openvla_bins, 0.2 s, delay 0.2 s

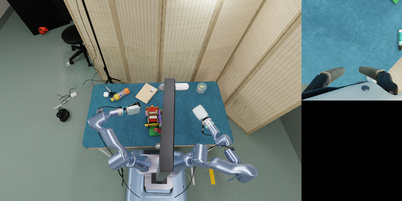R 357 104 1240, 5 19 98, -56 -81 18, 25, tips -6 72 133, -4 121 140, -12 86 85, -30 86 81, -49 91 78. L -128 36 1322, 4 -49 87, 99 15 3, 31, tips -8 68 135, -6 122 142, 5 86 85, 23 87 81, 41 93 78. Camera 1403, -1 -49 -87

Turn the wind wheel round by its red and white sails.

done
